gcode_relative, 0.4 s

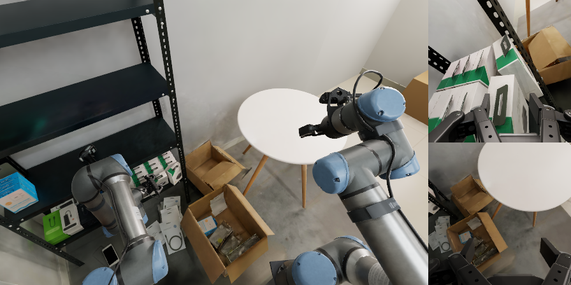R 376 -397 1207, 52 -1 -86, -2 -100 0, 88. L 663 295 530, 76 -44 -48, -65 -53 -54, 55. Camera -114 -15 1759, 66 -4 -75, -7 -100 -1

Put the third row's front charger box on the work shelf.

T2 G91 G1 X-6.2 Y-4.2 Z-0.9 A0.0 B0.0 C0.0 S54.6
